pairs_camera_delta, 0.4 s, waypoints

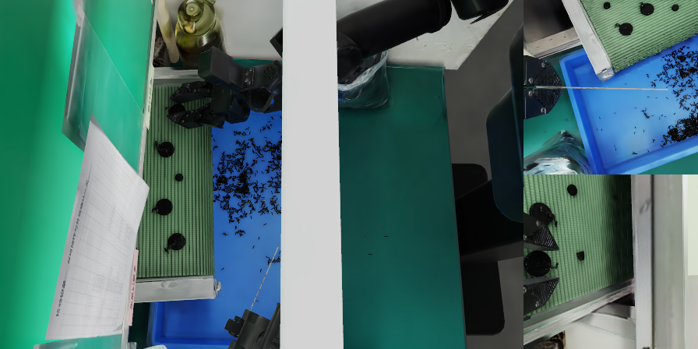R -165 -128 964, -82 8 57, 9 -96 26, 31. L -26 234 754, -24 17 96, 88 46 14, 1. Camera 1122, 0 -25 -97

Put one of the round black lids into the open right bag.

R: position x=+2 y=+8 z=-5 rotation rx=-0.1 ry=-1.2 rz=-1.6 grip=-11 | L: rotation rx=+0.0 ry=-0.1 rz=+0.1 grip=-1
